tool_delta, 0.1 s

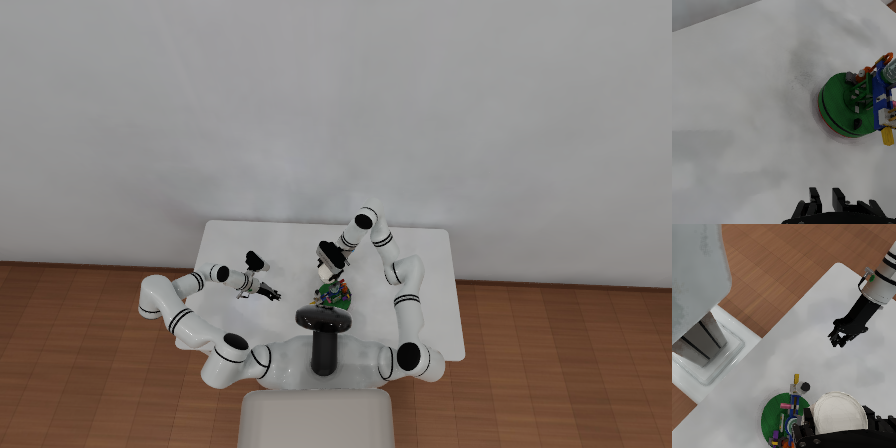R -18 1103 460, -35 93 -12, -66 -16 74, 54. L -217 1322 454, 45 89 9, 67 -26 -69, 17. Camera 1473, 1 86 50, 100 -1 0

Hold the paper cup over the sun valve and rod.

R511502505504515509498 L500500500500500500499
